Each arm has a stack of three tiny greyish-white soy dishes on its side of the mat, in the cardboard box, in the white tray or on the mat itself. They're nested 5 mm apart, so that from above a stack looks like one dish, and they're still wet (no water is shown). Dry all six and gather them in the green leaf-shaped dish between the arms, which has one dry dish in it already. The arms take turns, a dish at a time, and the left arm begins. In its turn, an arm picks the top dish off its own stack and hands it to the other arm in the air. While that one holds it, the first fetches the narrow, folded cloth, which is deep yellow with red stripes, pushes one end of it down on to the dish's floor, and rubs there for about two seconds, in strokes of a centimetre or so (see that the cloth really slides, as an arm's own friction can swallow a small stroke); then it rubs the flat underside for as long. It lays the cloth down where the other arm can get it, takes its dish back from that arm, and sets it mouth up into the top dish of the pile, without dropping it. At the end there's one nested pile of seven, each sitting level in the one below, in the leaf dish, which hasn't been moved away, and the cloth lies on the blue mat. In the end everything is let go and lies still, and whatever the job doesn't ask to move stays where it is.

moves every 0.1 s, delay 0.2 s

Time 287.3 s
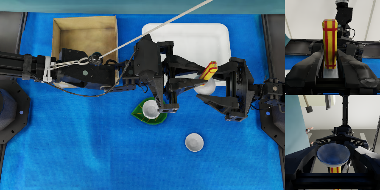C574 R534645300401496517484495402053 L534629304600507500500504400021

R501509500500500497490 L508508499
R502507500 L506510499
R502507500 L505511499
R502505500 L504512499
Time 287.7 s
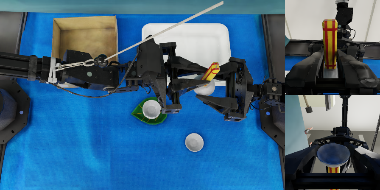C574 R534645300401497517483497401053 L536630304600505500500504400021

R501504500 L504511499
R501503500 L503509499
L503509499
L502508499
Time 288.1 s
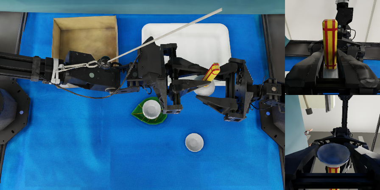C574 R534647300401498517483497401053 L536631304600505500500504400021

L503508499
L502507499
L502506499
L502505499
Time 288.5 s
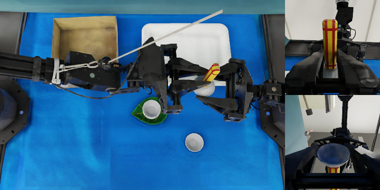C574 R534647300401499517483497401053 L536632304600505500500504400021

R499498500 L502504500
R499497500 L501504499
R499498499 L500503500
R499497500 L500503500
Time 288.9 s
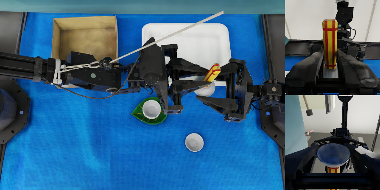C574 R535648300401499517483497401053 L537632304600505500500503400021

L500503500
R499497500 L500504500
L500504499
L500503500
R499498500 L500503499
L500504499
R499498499 L500503500
R499498500 L500503499
L500501499
L500501499
L504501499
L507500499
L502501499
L496502499
L491502498
L489503499
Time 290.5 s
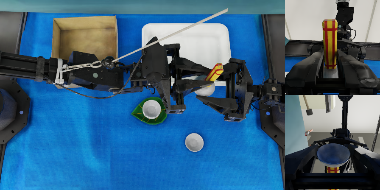C574 R534647300401499517483497401053 L538631304600505500500503400021

L494501499
L501502500
L505502500
L509502500
